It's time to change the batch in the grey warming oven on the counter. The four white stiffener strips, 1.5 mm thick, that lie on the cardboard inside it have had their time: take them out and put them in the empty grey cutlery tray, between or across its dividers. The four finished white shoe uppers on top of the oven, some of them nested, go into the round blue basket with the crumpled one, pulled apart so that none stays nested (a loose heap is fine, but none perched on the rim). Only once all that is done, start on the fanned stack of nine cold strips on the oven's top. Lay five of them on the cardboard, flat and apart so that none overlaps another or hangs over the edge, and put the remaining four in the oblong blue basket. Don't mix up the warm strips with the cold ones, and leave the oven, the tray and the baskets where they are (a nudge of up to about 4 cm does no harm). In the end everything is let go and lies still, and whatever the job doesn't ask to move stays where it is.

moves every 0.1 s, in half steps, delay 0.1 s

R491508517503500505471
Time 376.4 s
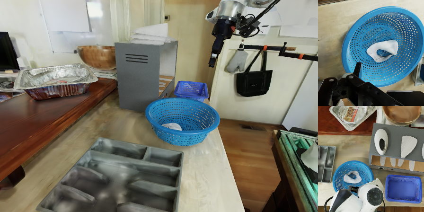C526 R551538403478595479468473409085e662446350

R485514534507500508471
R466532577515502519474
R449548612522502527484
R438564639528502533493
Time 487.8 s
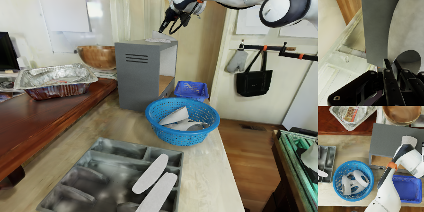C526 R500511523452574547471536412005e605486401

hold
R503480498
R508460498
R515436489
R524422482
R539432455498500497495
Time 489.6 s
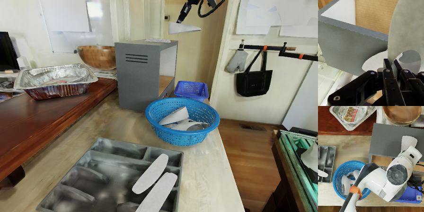C526 R523501469461584536480531407005e635448364

R520602309499478494495
R507606321501478493495
R497610329502478495495
R492612337502480495495
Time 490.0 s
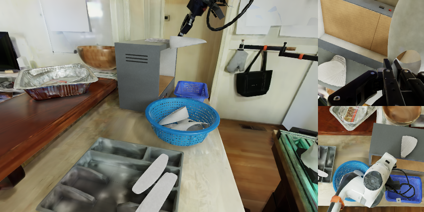C526 R522516443461587529492528404005e643446355

R489610338502480495495
R487610344502478495495
R486608347502478495495
R488614362502478495495
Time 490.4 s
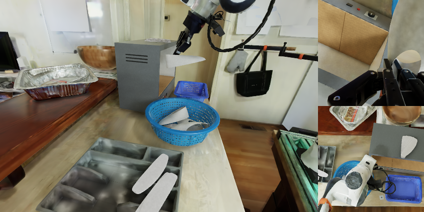C526 R517532419461589522504526403005e643446353

R489620375502478495495
R493626403502484496495
R493628423503488498495
R499632445503494501495
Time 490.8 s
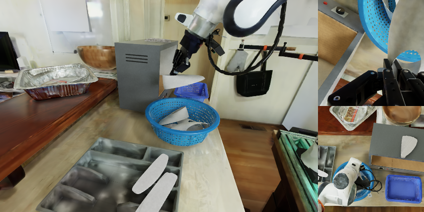C526 R513549402462591518514524404005e639446353

R500634459
R505632472
R507628480
R509608488
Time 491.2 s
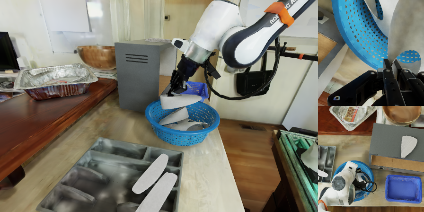C526 R512568397463591518515525404005e629449357

R509590492
R507560489
R505536485
R502516483
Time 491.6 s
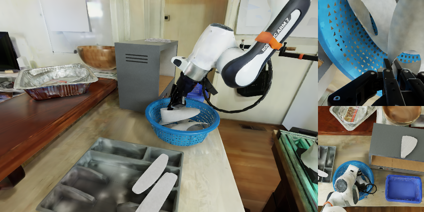C526 R513582397463591518514525404005e621453362

R501504486
R501500486
R504498486
R504500486
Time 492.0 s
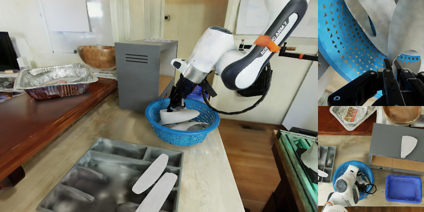C526 R513583397463591518514525404005e619453362

R505500485
R506502487
R508502491
R509502492
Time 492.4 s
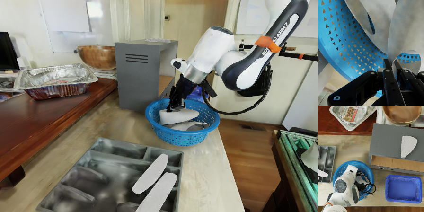C526 R512582396461590518515526405005e619453362

R509500495
R506498499
R504496500
R503496501
